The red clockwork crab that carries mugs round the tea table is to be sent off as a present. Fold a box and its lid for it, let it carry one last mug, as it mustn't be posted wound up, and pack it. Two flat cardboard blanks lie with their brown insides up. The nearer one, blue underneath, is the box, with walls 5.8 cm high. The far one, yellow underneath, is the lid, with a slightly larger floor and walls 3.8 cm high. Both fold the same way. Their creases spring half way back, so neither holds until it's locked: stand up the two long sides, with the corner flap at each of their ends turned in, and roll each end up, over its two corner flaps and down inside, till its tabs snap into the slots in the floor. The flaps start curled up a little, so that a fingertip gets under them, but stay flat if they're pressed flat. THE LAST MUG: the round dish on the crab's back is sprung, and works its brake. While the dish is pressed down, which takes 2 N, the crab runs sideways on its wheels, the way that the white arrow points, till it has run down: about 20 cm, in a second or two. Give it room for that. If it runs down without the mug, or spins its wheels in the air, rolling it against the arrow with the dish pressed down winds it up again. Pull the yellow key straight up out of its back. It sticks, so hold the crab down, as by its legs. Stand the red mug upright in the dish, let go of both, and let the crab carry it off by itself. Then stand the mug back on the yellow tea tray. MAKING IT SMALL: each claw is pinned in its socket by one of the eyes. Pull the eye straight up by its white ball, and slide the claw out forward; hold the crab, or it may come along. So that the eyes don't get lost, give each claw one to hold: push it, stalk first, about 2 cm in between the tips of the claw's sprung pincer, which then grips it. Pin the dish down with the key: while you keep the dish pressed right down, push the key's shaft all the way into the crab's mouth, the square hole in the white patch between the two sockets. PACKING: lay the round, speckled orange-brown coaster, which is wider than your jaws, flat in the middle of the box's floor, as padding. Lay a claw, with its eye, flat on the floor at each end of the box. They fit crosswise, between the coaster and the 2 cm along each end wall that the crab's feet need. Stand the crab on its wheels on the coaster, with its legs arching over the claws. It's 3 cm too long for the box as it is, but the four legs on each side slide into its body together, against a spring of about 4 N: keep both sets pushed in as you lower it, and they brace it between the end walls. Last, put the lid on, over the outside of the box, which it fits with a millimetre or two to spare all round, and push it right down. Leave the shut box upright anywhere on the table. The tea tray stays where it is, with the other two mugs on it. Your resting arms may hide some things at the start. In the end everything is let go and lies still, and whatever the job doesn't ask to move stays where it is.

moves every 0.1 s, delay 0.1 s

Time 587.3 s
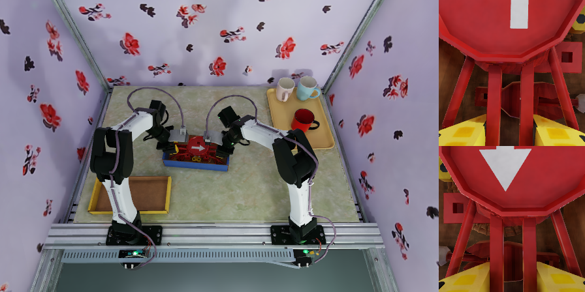C560 R503733378458590505508498600029 L459731382544590500494503400029

R501502492496499498490 L503502486495500502490
R501502493497499498490 L501502487495500502490
R501502493497500498490 L500501488495500501490
R501502493497500499490 L499501488495500501490
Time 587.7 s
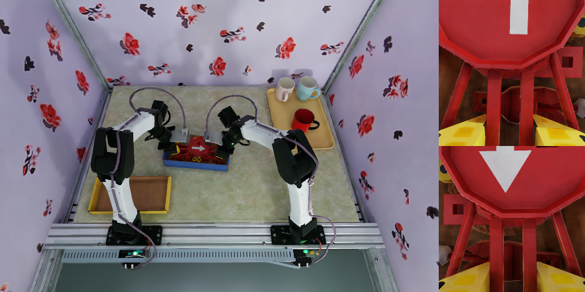C560 R503733378458591505508498600029 L460732382542591500494502400029

R501502493497499499490 L499501488495500501490
R501502493497499499490 L499501489496500501490
R501502493497499499490 L500501489496500501490
R501502493497499499490 L500501489496500501490
R501502493497499499490 L500501489495500501490
R501502494497500499490 L499501488495500501490
R501502494497500499490 L499501489496500501490
R500502494 L499501489496500501490
R501502494 L499501489496500501490
R500501493 L499499488496500501490
R500499492 L499498488495500500490
R500498492 L499497488496501500490
R500497491 L499496488496501500490
R500497492 L499496489496501500490
R500497493 L499496490497501500490
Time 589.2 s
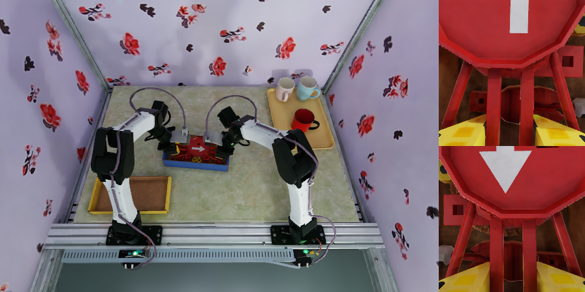C560 R503733377458591504508500600029 L460732381542591499494501400029

R501497494 L500495490497501500490
R501497494 L500495490
R501497494 L499495491
R501497495 L500495491
R501497495 L500495491
R501497495 L500495491
R501497495 L500495491
R501497495 L500495491
R501497496 L500495492
